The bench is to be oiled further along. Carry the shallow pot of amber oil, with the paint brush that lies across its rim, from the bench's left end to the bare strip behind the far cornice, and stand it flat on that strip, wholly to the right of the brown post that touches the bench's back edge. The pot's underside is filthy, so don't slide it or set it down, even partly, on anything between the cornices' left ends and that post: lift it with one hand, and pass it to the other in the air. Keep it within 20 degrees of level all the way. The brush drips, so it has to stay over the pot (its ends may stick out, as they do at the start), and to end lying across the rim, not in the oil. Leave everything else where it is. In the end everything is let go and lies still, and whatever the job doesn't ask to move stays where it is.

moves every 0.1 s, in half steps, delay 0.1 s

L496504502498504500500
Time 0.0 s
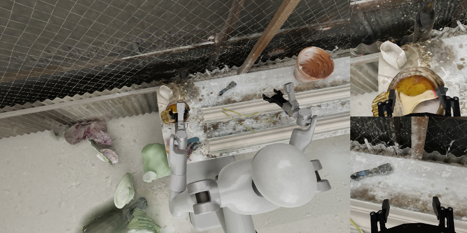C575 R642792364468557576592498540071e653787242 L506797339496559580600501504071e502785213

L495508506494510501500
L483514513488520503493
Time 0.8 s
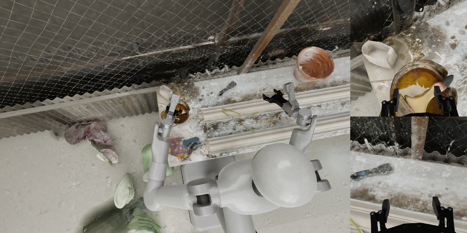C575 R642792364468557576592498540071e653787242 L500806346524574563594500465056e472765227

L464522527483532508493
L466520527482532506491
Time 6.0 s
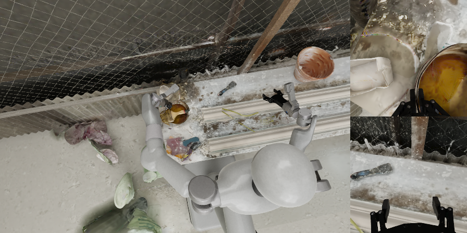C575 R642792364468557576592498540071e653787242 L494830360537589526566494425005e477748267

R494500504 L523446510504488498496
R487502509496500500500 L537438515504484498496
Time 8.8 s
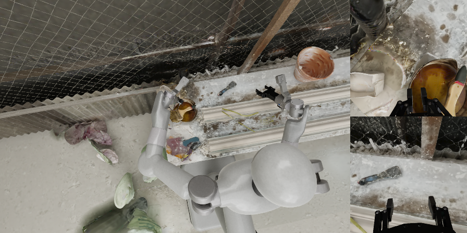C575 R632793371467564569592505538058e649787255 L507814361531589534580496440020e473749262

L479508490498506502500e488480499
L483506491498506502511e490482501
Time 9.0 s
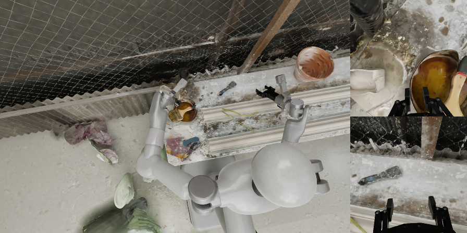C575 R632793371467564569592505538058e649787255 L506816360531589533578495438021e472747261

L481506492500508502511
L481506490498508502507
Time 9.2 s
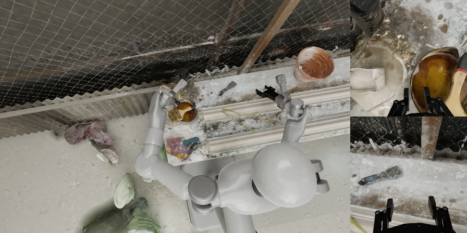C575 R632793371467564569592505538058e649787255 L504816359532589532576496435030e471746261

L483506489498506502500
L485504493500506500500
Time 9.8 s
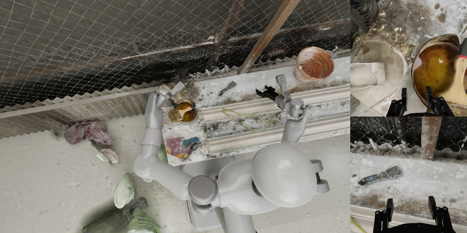C575 R632793371467564569592505538058e649787255 L501818357533590529572496430031e470745261

hold
hold
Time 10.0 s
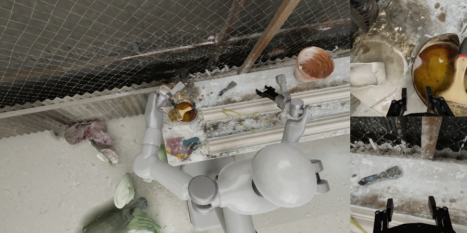C575 R632793371467564569592505538058e649787255 L501818357533590529572496430031e470745261

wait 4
L507512507500504500500
L513522517500508500500
L524534522500508498500
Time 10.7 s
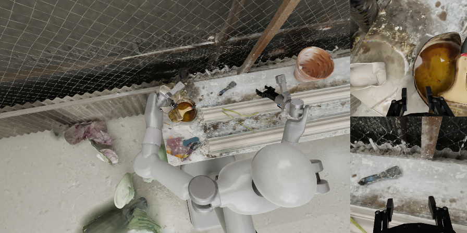C575 R632793371467564569592505538058e649787255 L501820358534590528570496428031e472745263

L522538520500506498500
L519536514
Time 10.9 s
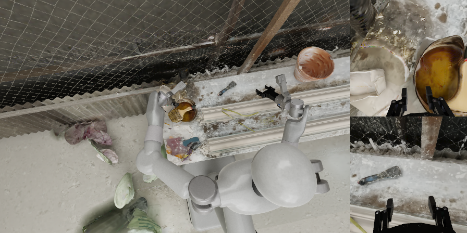C575 R632793371467564569592505538058e649787255 L504823360535590527568496427031e475746266

L513522507
L510518505
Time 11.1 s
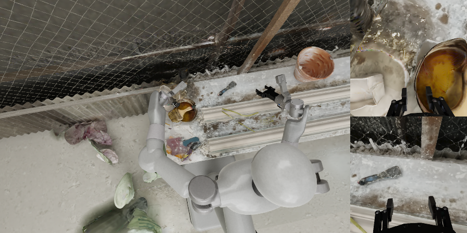C575 R632793371467564569592505538058e649787255 L505826361535590527568495427031e476747267

L506520505
L510522505
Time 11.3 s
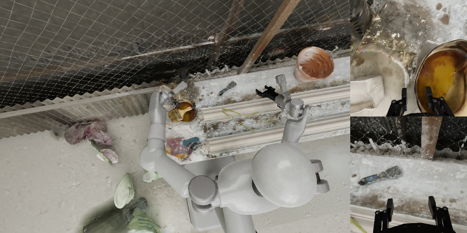C575 R632793371467564569592505538058e649787255 L505827362535590527568495427031e478748268

L508518503
L508516503
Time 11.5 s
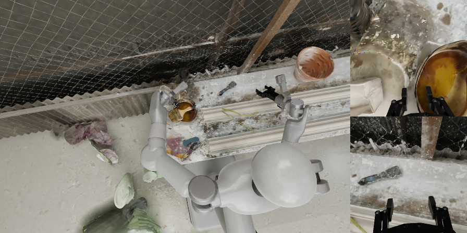C575 R632793371467564569592505538058e649787255 L506829362535590527568495427031e479748269

L506516503
L508516503
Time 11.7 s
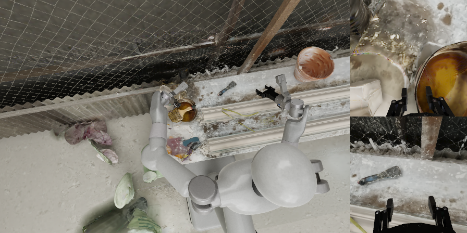C575 R632793371467564569592505538058e649787255 L507830363535590527568495427031e480749269

L506514503
L504510502500502500475
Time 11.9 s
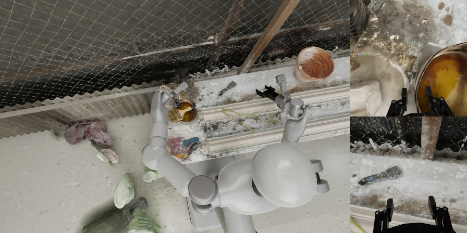C575 R632793371467564569592505538058e649787255 L507832363535590527568495427031e480749270

L502504500500502500475
L504502500500500500483
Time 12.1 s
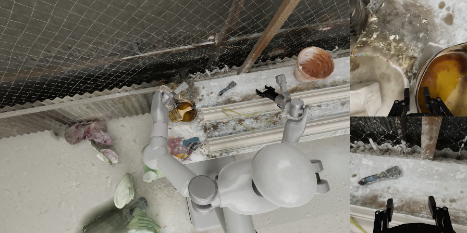C575 R632793371467564569592505538058e649787255 L507832363535590527567495426008e481749270

hold
hold
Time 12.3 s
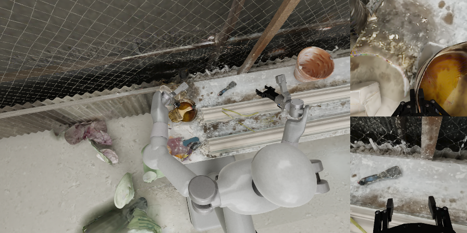C575 R632793371467564569592505538058e649787255 L507832363535590527567496426005e481750270

hold
hold
L502500500500500500490
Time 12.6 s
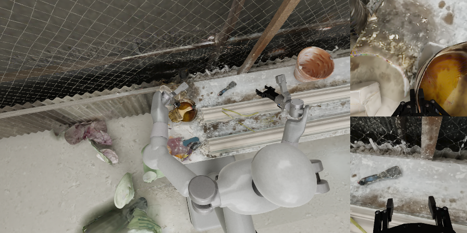C575 R632793371467564569592505538058e649787255 L507832363535590527567496426005e481750270

hold
hold
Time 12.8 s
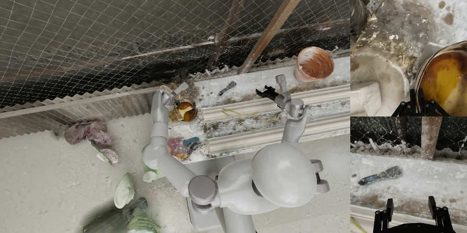C575 R632793371467564569592505538058e649787255 L507832363535590527567496426005e481750270

hold
hold
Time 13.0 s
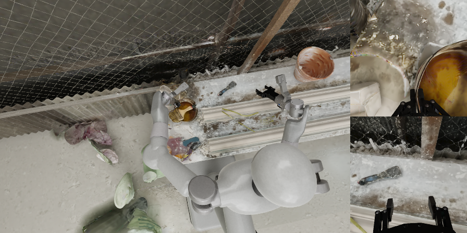C575 R632793371467564569592505538058e649787255 L507832363535590527567496426005e481750270

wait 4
L502494500
L502488500
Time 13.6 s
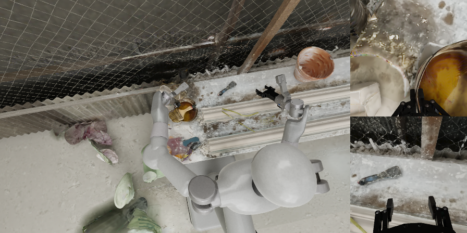C575 R632793371467564569592505538058e649787255 L508832363535590526567496426005e481750270

L498480502
L494472503
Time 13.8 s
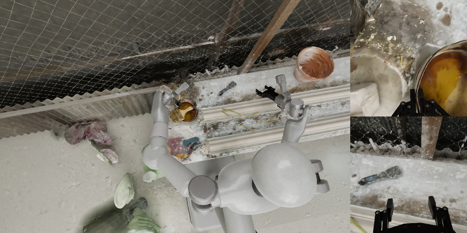C575 R632793371467564569592505538058e649787255 L508831363535590526567495426005e480749270

L496478504
L496488504
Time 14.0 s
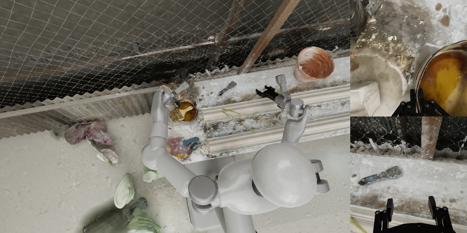C575 R632793371467564569592505538058e649787255 L508829363535590526567495426005e480749270

L496494504
L496494504
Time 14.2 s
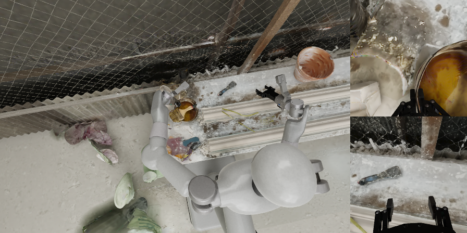C575 R632793371467564569592505538058e649787255 L508829363535590526567495426005e479748270

L496494504
L496494504
L496496502
hold
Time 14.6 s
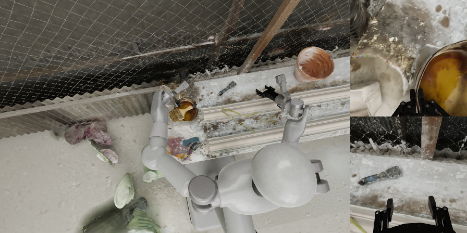C575 R632793371467564569592505538058e649787255 L507829363535590526567496426005e479748270

hold
hold
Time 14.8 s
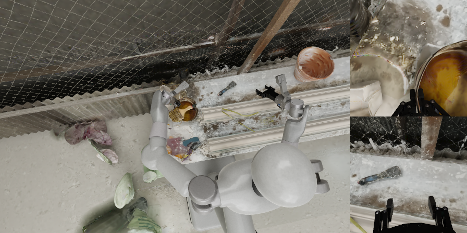C575 R632793371467564569592505538058e649787255 L507828363535590526567496426005e479748270

hold
R500500500500500500475 L502490502
R500500500500500500475 L504484502500498500496
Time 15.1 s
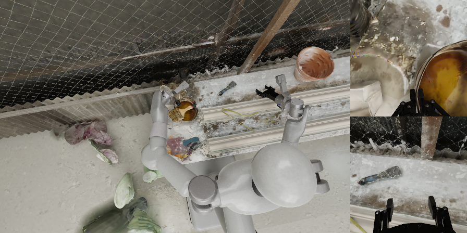C575 R632793371467564569592505538050e649787255 L507828363535590526567496426005e479748270

R498500502500500500484 L506466503502494500496
R496500504 L508452505502490500496
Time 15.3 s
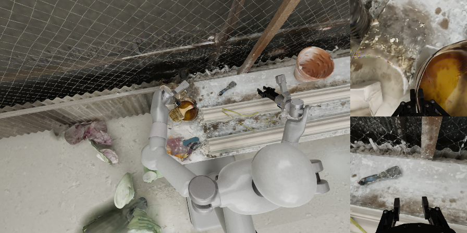C575 R632793371467564570592505538034e649787255 L508825363534590527569496428005e478747269

R489500509496498500500 L521446510500484500496
R481502514494498501500 L533446515500480500496
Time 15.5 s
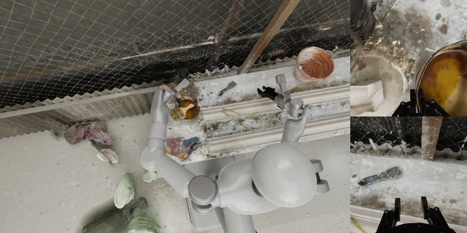C575 R631794372467565568592506538034e649787256 L509820364532590529573495432005e477747268

R474498520494496501500e485494535 L554456517502476500496
R470498523492496503500e475494540 L566470518502472500496
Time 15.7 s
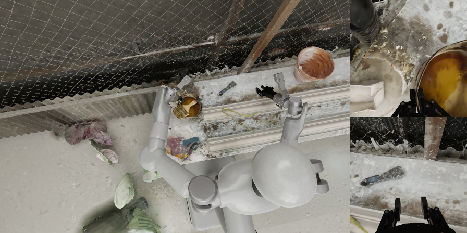C575 R629794374467567566592506539034e648786259 L513814366529590533580497440005e478748268

R471494518496496504500 L557486509500482498496
R471496518496496502500 L555490509500482498496
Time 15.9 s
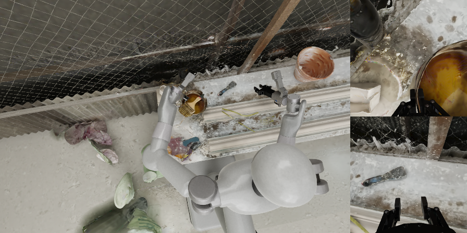C575 R626794376465568565591509540034e645786263 L520812368527590535584496446005e481751269

R470500521492496503500 L557488515500472500496
R469496519494496504500 L567488512500478498496
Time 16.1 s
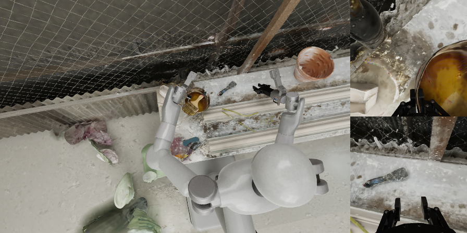C575 R624795377464570562591510541034e642785266 L525811369524589538589495455005e484753270

R469494519496496504500 L558492517500480502496
R472500520494496503500 L559492527500478502496
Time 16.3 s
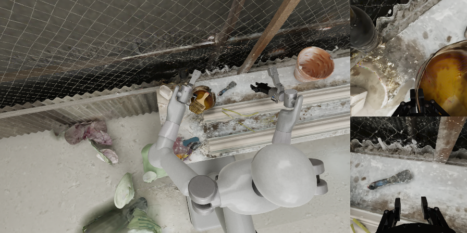C575 R622795379463570561590511542034e640784269 L530810371520590540593496463005e487754273

R469498519494496503500 L558494523500484500496e547504530
R471496518494496503500 L557494529500486500496
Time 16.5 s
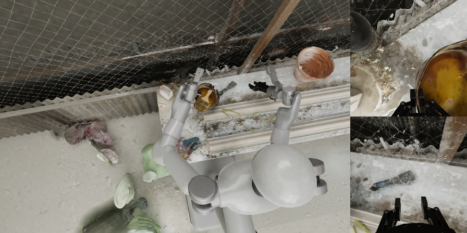C575 R619795381462572559590513542034e637783272 L537809373518590540595495469005e492754276

R469496519494496503500 L555498537500484502496
R471496518494496503500 L563500535500486500496
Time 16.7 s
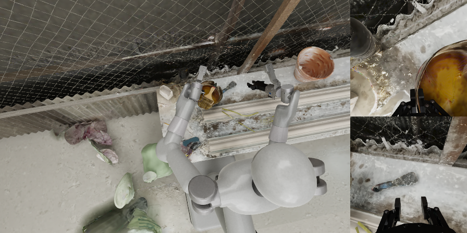C575 R616795383461573556589514543034e635782275 L541809378514590542597496475005e499755279

R469498519494496504500 L561502535500488498496e555476537
R471498518494496503500 L558502539500488500496e552462540
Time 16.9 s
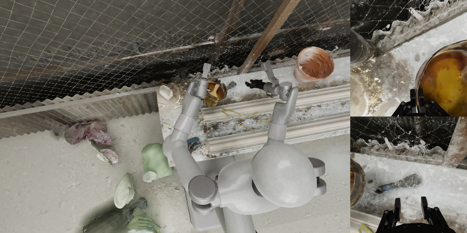C575 R613795384460574554588516544034e633781277 L548810381514590542598494480005e505753283

R473498516494496503500 L546498540500488504496
R481496512 L534500523500494502496
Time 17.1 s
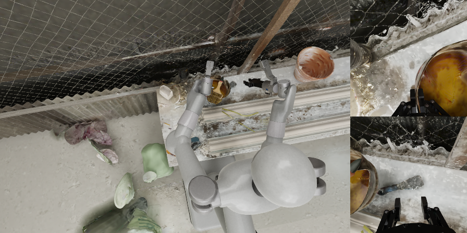C575 R611795386459575552588518545034e632779280 L553810385511590542599495484005e510751286

R485498509496498502500 L528500518500496502496
R487500509 L524502520500494502496e530472520
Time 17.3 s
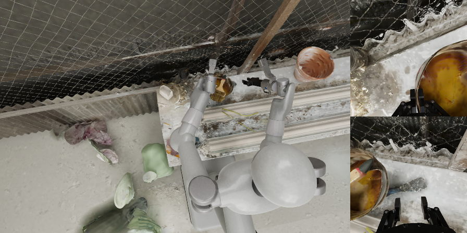C575 R610795387458575551587518545034e631778281 L555810387510590542599496486005e514748288

R485496509 L530500520502494500496e530468520
R491498509498500500500 L517498517
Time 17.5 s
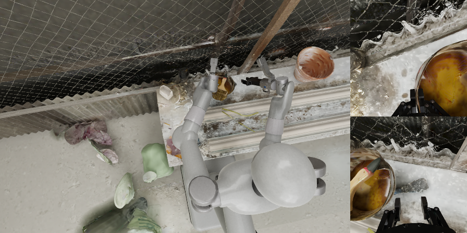C575 R608795388457575550587519545034e630777282 L558810389510590543599495488005e517746290

R493500507 L513500511500496502496
R492498505498498502500 L515500509
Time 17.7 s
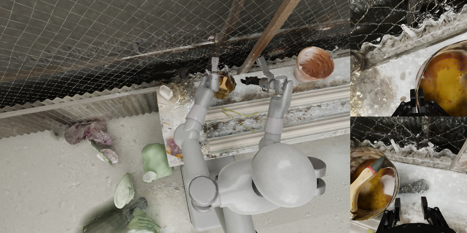C575 R607795388458576550587519545034e629777283 L559810390509590543599495489005e519744291

R494500504 L513498509
R496498504 L511500509500498502496
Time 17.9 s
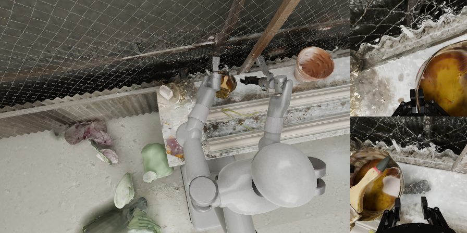C575 R607795389457576549587520545034e629776284 L561810391509590543599495490005e522743291

R498498504 L511500509
R496500504498500500500 L513500507500498502496e517478509
